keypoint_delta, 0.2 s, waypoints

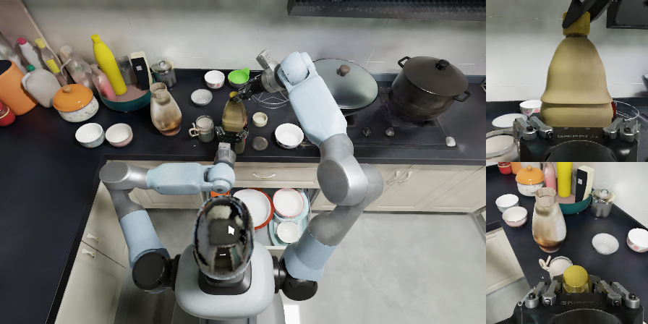R -14 683 743, -60 70 38, 52 -2 85, 35. L -13 812 747, 13 8 99, 99 0 -13, 86. Camera 980, 2 83 55, 100 -3 0

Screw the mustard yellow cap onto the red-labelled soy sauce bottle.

R500504499487503473517503522 L505500501456500507534500494
